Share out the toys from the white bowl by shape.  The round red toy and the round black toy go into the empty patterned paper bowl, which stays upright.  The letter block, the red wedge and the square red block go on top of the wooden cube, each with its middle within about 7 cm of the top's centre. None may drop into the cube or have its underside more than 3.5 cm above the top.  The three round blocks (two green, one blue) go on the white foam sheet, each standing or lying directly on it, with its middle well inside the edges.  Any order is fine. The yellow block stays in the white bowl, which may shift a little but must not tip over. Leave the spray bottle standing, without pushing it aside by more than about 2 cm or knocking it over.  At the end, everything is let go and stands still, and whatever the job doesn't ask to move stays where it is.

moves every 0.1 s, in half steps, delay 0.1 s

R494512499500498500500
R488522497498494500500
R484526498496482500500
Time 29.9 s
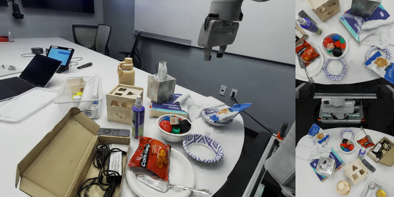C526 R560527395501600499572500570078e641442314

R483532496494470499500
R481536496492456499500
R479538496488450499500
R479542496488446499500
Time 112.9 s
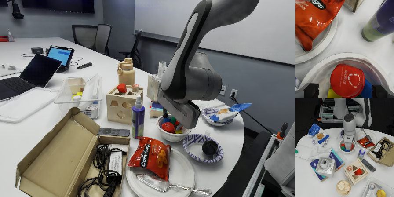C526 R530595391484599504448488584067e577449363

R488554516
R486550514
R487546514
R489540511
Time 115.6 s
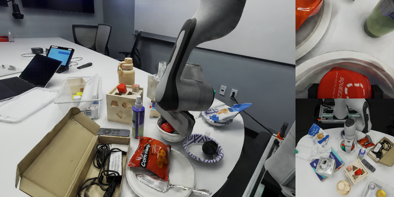C526 R528603392485599505448487584059e571457371

R498494502500502500494
R498494502500502500489
R498494502500502500494
R498494502502502500494
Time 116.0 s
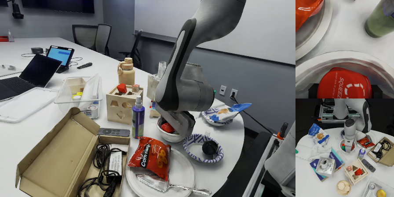C526 R528603392485599505448487584058e571457370

R498474502502502500494
R498454502502502500504
R498430502
R496406498
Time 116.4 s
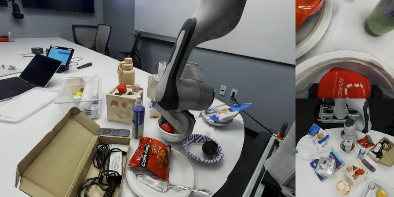C526 R529602394486599505447488584058e572454366

R495384493
R498372486
R502400482
R508434479
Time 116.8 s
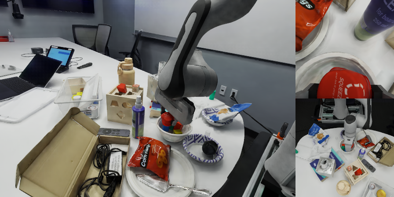C526 R527590395486599507448487584058e576448355

R510466483
R511486491
R508494497
R502494498
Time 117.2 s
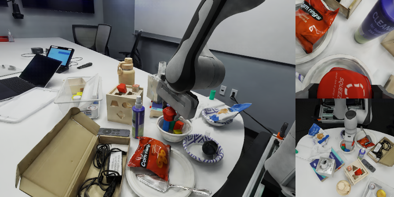C526 R528584393485599506448487585058e582443350

R498492496
R496490498
R498492498
R500494498
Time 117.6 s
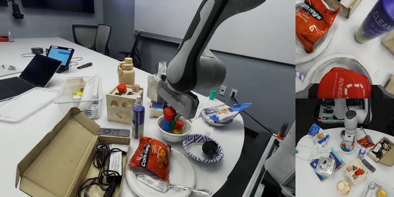C526 R528584393485599506449487585058e582443350

hold
hold
hold
hold
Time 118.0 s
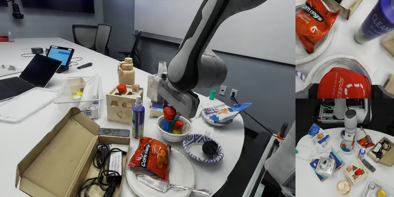C526 R528583393485599506449487585058e584442350

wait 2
R511500493498502500500
R522498485498504500500
R545498469496516496500
R561494457493530495500
R570494447491540493500
R576494443491546491500
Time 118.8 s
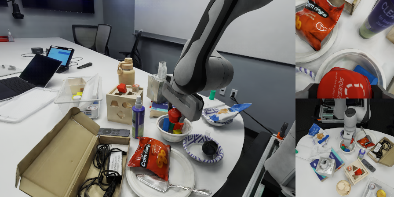C526 R534584389488599505456490589058e586441349

R561496451491550491500
R548496462491552491500
R533498472493552489500
R526500481493552489500
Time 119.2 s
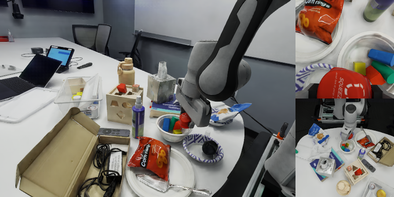C526 R544584381496600504483496599058e592439347

R522502483493552489500
R520504486492552487500
R519506488492552487500
R517508490494552487500
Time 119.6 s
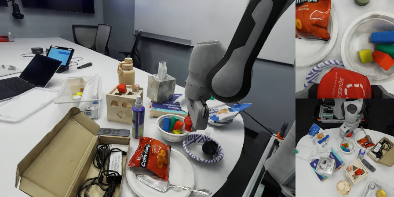C526 R548585379503600501507499600058e594438347

R513510492494552487500
R511514493494552487500
R509522495494552487500
R507532495494550487500
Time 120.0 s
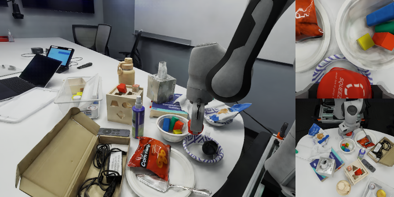C526 R551587376509600496533501594058e594438346

R502546500497534488500
R501560506501520490500
R500566514503508492500
R499568522505500493500
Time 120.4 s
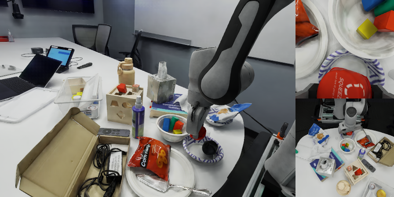C526 R553590372510599491550503586058e589440345

R499560524503498494500
R497554523504498496500
R494546521
R492542517
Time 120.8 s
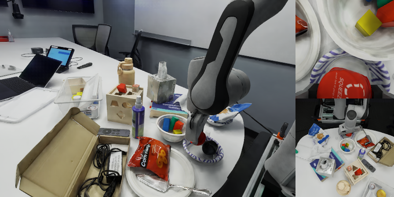C526 R554596373512599492551501586058e580444345

R494540515
R494540515
R494536515e448534506
R494532515e454530503
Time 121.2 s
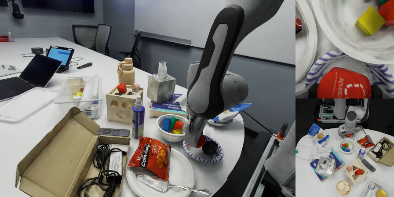C526 R554599373512599492551500586058e576446346

R494528515
R493524511502498498514
R495522509502498498512
R493520509500498498509
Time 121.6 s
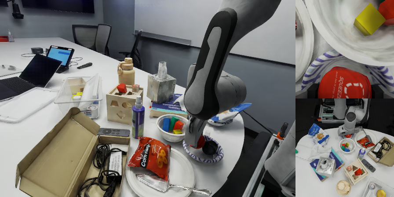C526 R554600373512599492551501586066e574447346

R495520507
R496518504
R496516504
R496514504
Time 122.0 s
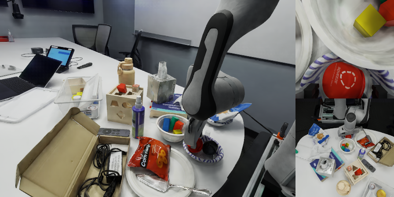C526 R554601374513599492551500586067e573448346

R498512502
R498506500
hold
hold
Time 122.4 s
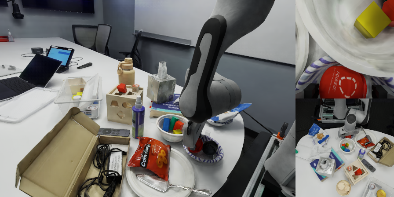C526 R554603374514599492550500586067e570449346

R500496500
R500494500
R500494500
R500494500
R500494500
R500494500
R500494500
R498478502
R496462502
R494446503
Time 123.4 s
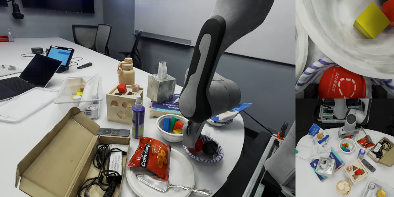C526 R553603376513599493550499586067e572449346

R495436495
R498430484
R502432480
R488428497496492502500
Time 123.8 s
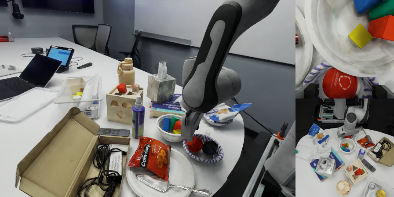C526 R551595378513599494550499587067e578445344

R474424517496484504500
R458438539495476509494
R450454552495472509494
R450470554497470506489
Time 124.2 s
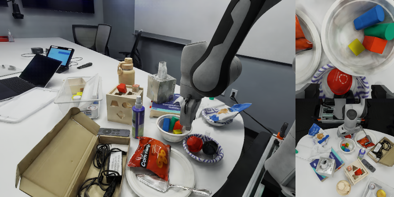C526 R546586382510599494542501591060e589440345

R449488564498470502489
R450500572500472500489
R450510574500476498489
R465520559501482494494
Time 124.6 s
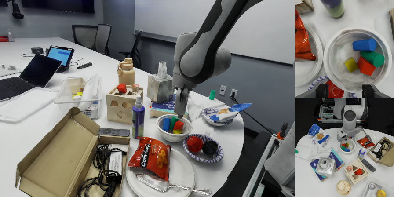C526 R538581391504600494528505596041e590440347

R470526552503486492489
R475530543501488492489
R476528537501488494489
R478526535499490494492
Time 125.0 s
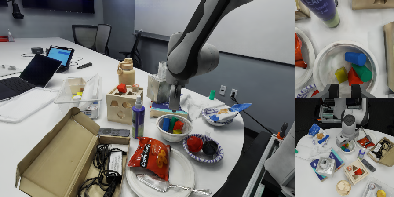C526 R533582398504600495521504598014e583442348

R482524532499492494494
R485522528499494494492
R487520524500496496506
R488520521500496496505
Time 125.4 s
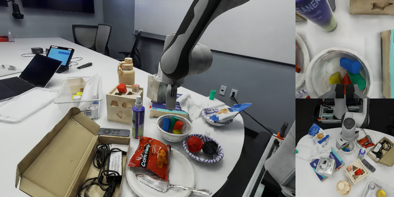C526 R530583402504600496517503599002e579444348

R490520521500496496500
R490520519499496494500
R494518515497496494500
R497518510497498494500
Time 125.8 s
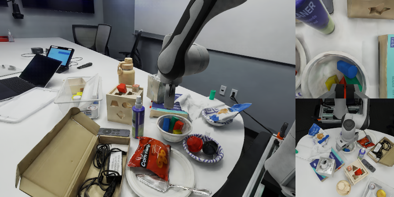C526 R528583404504600497515503599002e577445349

R499518508
R501516506
R503516506
R503516506
